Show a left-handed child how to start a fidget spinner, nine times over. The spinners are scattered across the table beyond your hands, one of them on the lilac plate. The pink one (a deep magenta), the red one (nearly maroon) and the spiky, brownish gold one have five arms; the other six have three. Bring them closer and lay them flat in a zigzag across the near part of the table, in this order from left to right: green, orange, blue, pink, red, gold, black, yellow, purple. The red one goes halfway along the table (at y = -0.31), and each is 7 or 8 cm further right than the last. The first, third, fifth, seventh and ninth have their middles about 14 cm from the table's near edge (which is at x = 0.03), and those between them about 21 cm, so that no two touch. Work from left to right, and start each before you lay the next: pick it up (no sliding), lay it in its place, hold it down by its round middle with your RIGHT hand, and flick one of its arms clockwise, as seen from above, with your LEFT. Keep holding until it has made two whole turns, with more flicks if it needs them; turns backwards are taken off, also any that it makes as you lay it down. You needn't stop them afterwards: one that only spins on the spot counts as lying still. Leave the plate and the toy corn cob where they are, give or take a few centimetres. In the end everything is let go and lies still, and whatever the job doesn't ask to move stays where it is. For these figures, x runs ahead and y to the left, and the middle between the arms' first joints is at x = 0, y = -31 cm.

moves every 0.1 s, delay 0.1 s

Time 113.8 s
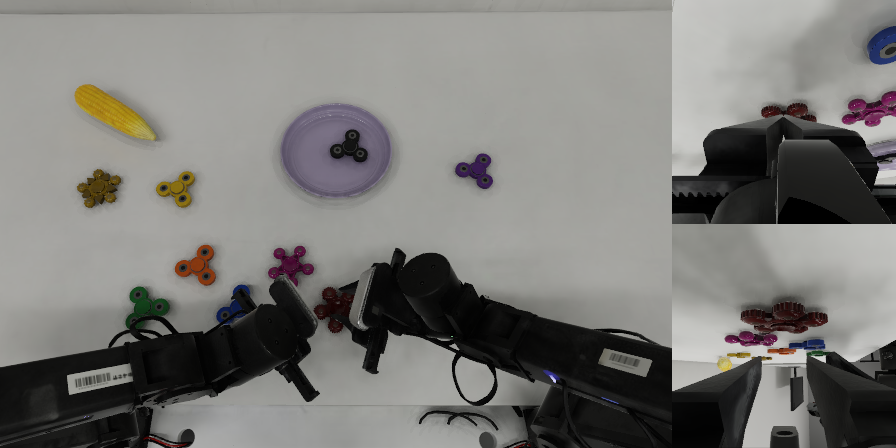C566 R503669292421557523473501404030 L495668283546581535439500579000

R501511500500500500476 L510517500
R501511501500500500493 L505512501
R501510500 L503505501
R501511500 L501502501
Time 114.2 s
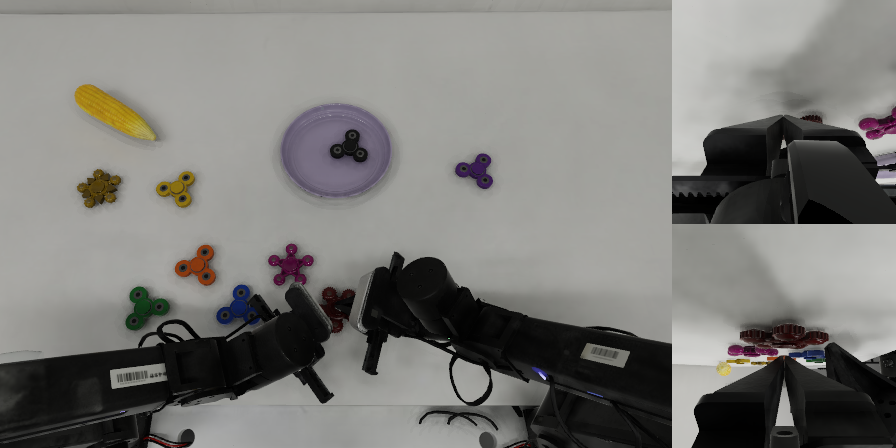C566 R503673292421557523473501404000 L498674283547581536439501579000

R500507500
R500503500
R502503499
R503503499
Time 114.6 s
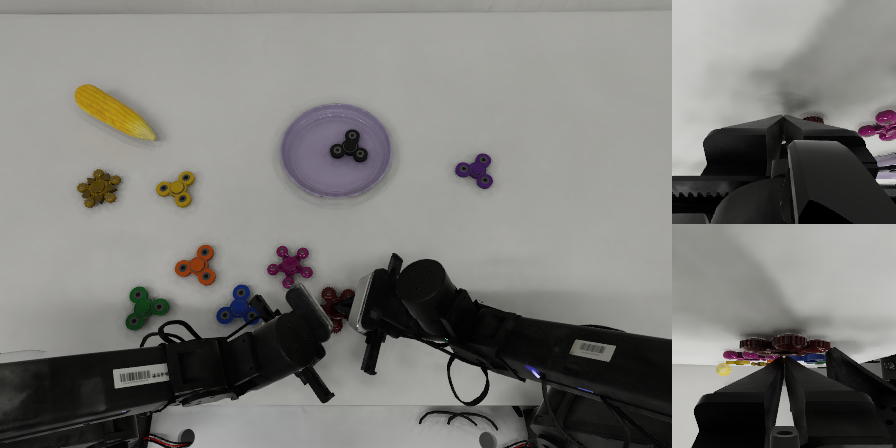C566 R502674293420556523473501404000 L498674283547581536439501579000

R503503499
R503504499
R502503499
R502503499
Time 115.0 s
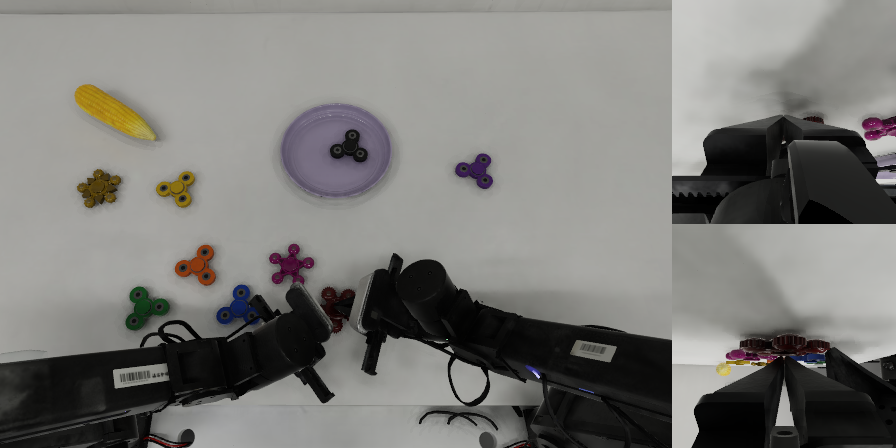C566 R503674293420556523473501404000 L498674283547581536439501579000

R502503499
R501503500
R501502500
R502502500
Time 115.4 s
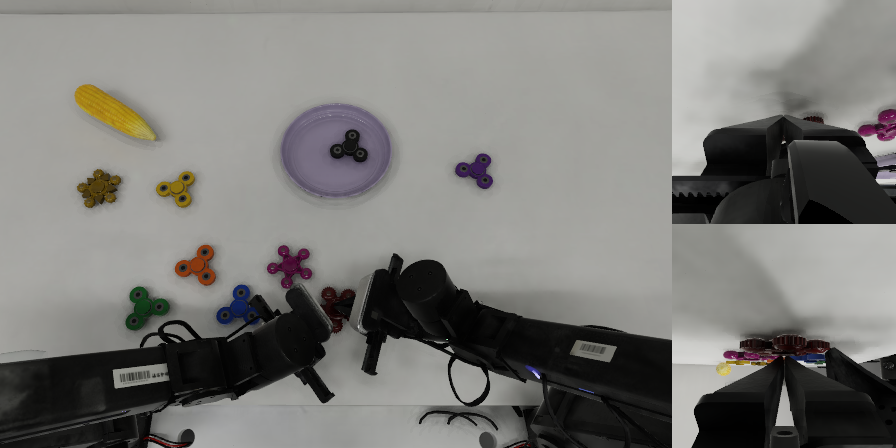C566 R503674293420556523473501404000 L498674283547581536439501579000

R502502499
R501502499
R501502500
R501502500
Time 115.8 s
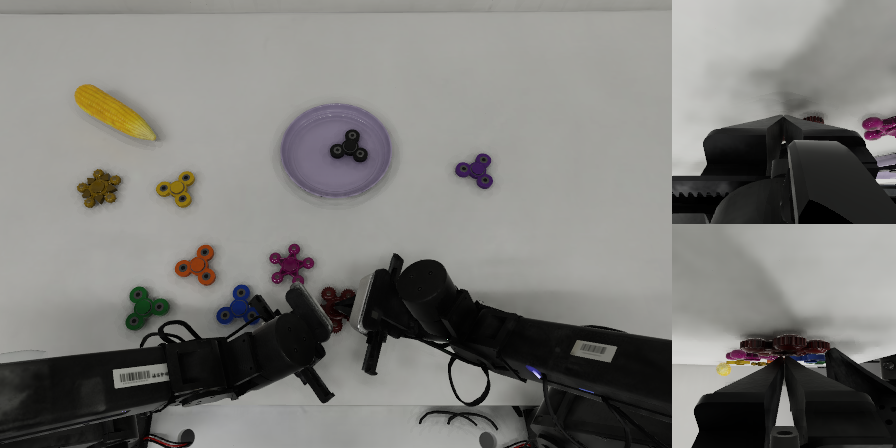C566 R503674293420556523473501404000 L498674283547581536439501579000

hold
hold
hold
hold
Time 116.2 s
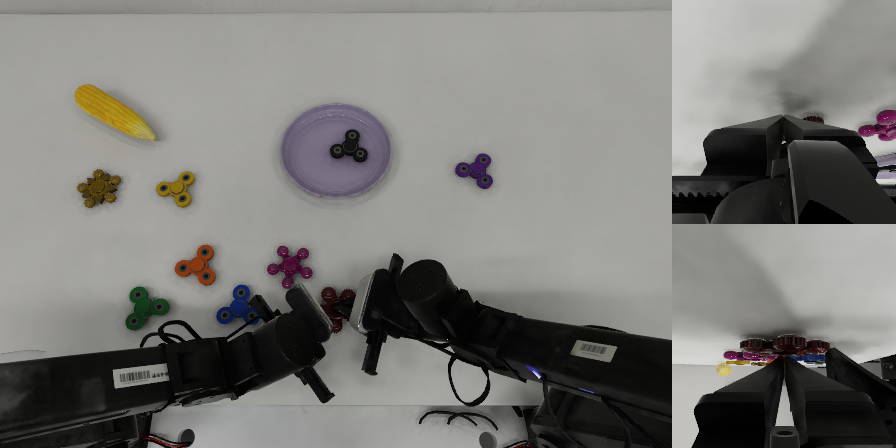C566 R503674293420556523473501404000 L498674283547581536439501579000

hold
hold
hold
hold
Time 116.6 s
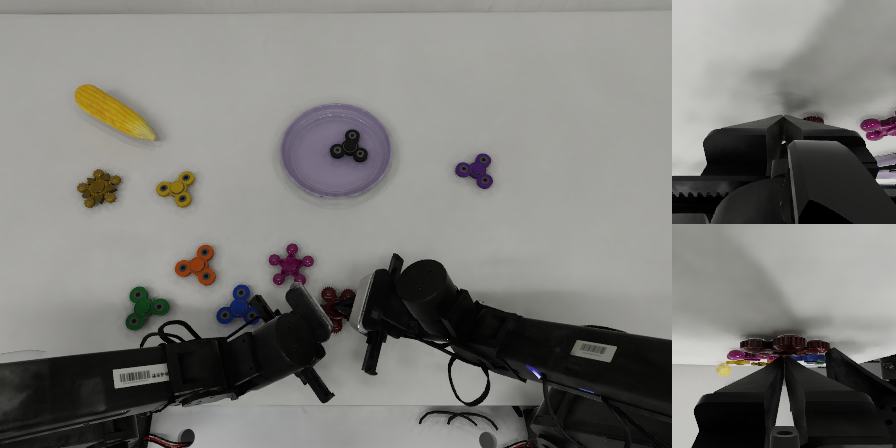C566 R503674293420556523473501404000 L498674283547581536439501579000

L492500531
L483500562
L486484551
L494469525500505499500
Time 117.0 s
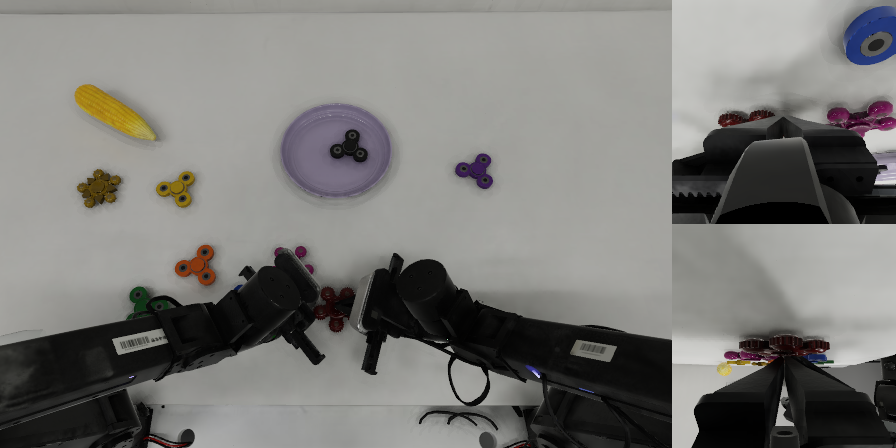C566 R503674293420556523473501404000 L493674297545581537435501576000

L500476504499505499500
L498494498498503501500
L499503496
L501501498
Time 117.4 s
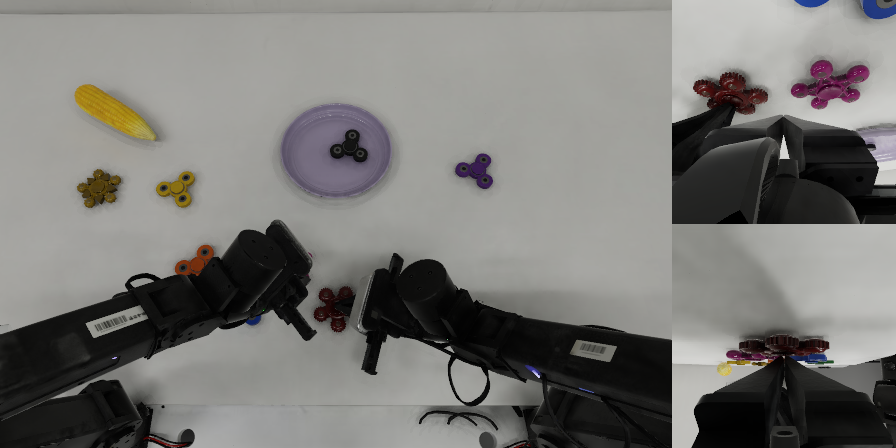C566 R503674293420556523473501404000 L492667301547580536438501578000

L502500498
L502499498
hold
hold
